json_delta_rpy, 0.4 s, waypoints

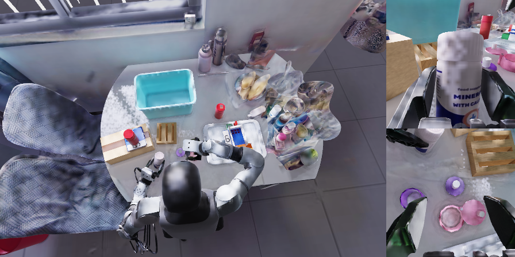R 250 -14 123, 18 60 -78, 98 -18 8, 66. L 233 137 54, 84 -54 3, -54 -84 0, 46. Camera -21 -20 1068, 37 -2 -93, -8 -100 -1

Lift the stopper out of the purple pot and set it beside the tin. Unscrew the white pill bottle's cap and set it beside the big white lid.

{"right": {"position": {"x": 0.1, "y": -0.2, "z": -0.1}, "grip": 0.81}, "left": {"position": {"x": -7.8, "y": 5.2, "z": -6.3}, "rotation": {"roll": 1.9, "pitch": 3.1, "yaw": -0.1}, "grip": 0.54}}
